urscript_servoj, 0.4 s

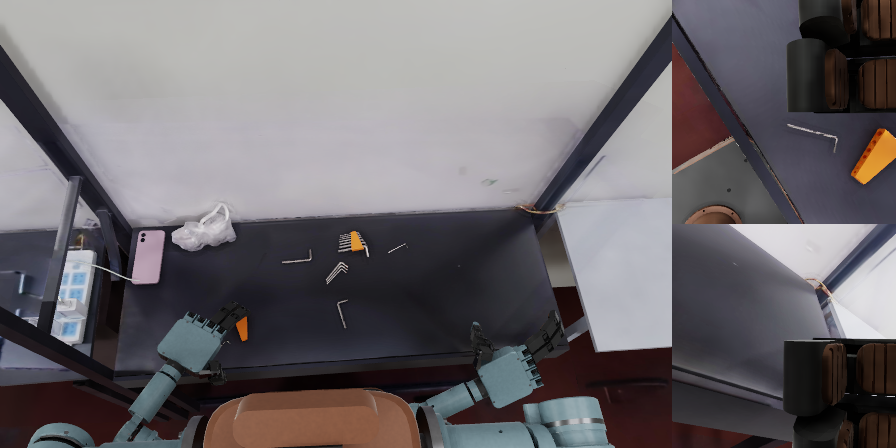R joints 87 -93 33 68 -96 -131 -38, 271 -422 132, 76 0 -64, -1 100 -1, 145, tips -79 -43 124, -126 -204 92, -101 -217 86, -14 -82 62, 6 -92 53. L joints -54 -65 -66 135 -165 17 -16, 267 223 58, -18 3 -98, 98 -13 -18, 147, tips -81 47 121, -118 210 87, -92 222 82, -12 82 61, 8 92 53. Camera -28 -20 1284, 45 -3 -89, -5 -100 1
servoj([1.5248, -1.6240, 0.5749, 1.1898, -1.6838, -2.2837, -0.6595]) # right
rq_move(1) # right
set_thumb([-0.079, -0.043, 0.124]) # right
set_index([-0.126, -0.204, 0.092]) # right
set_middle([-0.101, -0.217, 0.086]) # right
set_ring([-0.014, -0.082, 0.062]) # right
set_little([0.006, -0.092, 0.053]) # right
servoj([-0.9382, -1.1265, -1.1526, 2.3553, -2.8854, 0.2916, -0.2870]) # left
rq_move(1) # left
set_thumb([-0.081, 0.047, 0.121]) # left
set_index([-0.118, 0.210, 0.087]) # left
set_middle([-0.092, 0.222, 0.082]) # left
set_ring([-0.012, 0.082, 0.061]) # left
set_little([0.008, 0.092, 0.053]) # left

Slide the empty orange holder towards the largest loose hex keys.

servoj([1.5193, -1.6112, 0.5462, 1.2004, -1.7026, -2.2586, -0.6890]) # right
rq_move(12) # right
set_thumb([-0.078, -0.045, 0.123]) # right
set_index([-0.123, -0.200, 0.096]) # right
set_middle([-0.098, -0.213, 0.090]) # right
servoj([-0.9548, -1.0987, -1.1471, 2.3239, -2.8900, 0.2724, -0.3143]) # left
rq_move(28) # left
set_thumb([-0.079, 0.053, 0.119]) # left
set_index([-0.110, 0.196, 0.100]) # left
set_middle([-0.085, 0.209, 0.094]) # left
